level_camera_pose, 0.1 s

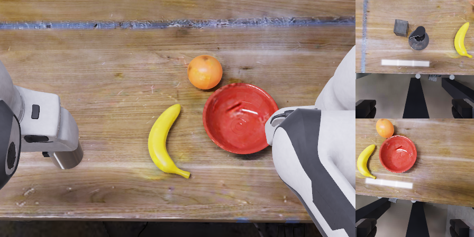R 230 834 337, -5 100 3, 100 4 9, 78. L -249 827 317, 0 100 0, 100 0 2, 78. Camera 1140, 0 91 41, 100 0 0
R558709334495600503600504509078 L438707329500600500600500502078

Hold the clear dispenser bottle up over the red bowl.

R549715340487599506598511517078
